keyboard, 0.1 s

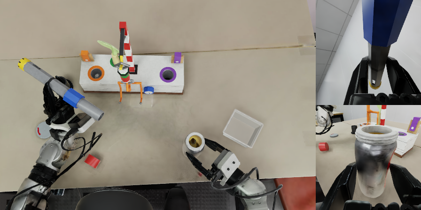R 100 828 137, -74 16 66, 67 4 74, 48. L -231 664 252, 2 -86 51, 50 45 73, 26. Camera 924, 0 96 29, 100 0 0

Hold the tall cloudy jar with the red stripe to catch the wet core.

R> d1 f4 x43 L> x26
